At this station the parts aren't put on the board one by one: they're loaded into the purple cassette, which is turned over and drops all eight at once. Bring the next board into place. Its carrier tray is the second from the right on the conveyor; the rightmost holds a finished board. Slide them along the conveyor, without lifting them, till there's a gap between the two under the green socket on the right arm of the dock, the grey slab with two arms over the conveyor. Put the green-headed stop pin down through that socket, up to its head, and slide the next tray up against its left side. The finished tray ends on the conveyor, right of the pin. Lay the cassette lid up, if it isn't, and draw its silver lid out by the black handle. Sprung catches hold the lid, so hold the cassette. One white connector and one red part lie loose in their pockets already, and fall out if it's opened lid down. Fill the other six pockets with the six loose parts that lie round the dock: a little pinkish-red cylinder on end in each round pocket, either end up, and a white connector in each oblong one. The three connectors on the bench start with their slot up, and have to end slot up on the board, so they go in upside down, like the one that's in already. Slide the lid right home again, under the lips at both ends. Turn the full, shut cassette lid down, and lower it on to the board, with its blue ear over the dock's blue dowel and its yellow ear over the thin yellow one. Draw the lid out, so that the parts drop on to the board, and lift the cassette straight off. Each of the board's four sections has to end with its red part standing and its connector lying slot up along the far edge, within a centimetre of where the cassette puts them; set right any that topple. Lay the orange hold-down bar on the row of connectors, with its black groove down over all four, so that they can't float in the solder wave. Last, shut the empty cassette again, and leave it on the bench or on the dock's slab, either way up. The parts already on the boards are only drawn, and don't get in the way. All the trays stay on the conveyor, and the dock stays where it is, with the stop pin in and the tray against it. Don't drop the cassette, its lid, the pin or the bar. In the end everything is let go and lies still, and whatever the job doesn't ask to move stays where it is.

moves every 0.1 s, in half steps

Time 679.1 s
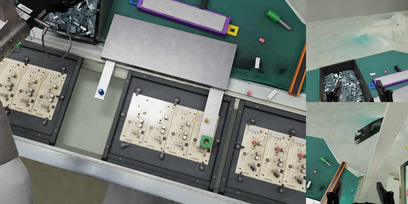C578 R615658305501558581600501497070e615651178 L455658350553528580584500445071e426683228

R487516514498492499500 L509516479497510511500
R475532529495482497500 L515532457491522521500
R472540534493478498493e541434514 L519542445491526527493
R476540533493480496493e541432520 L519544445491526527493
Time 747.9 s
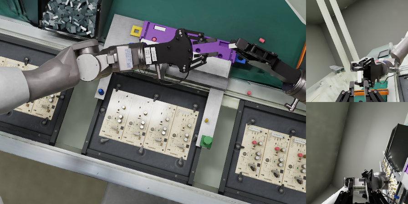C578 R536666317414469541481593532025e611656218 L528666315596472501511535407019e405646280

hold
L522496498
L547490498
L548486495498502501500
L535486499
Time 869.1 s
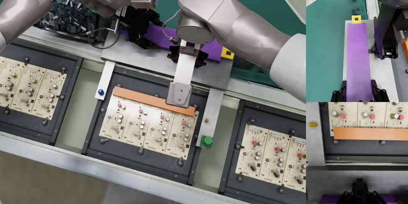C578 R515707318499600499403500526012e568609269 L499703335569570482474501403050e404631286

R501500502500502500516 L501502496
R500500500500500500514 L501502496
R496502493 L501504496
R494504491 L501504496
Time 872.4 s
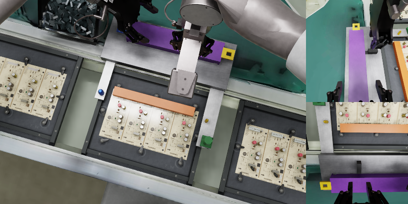C578 R516690320500600500404500527027e570597267 L495689336569570481473500404069e400624284

R494506491
R494506491
R494504491
R494504491
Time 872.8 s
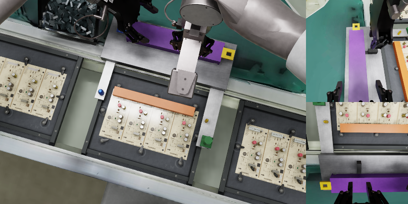C578 R516690320500600500404500527027e570597267 L495689336569570481473500404069e400624284

R494506491
R494506491
R494504491
R494504491
R494506491
R494506491
R494504491
R494504491
R494506491
R494506491
R494504491
R494504491
R494506491
R494506491
R494504491
R494504491
done
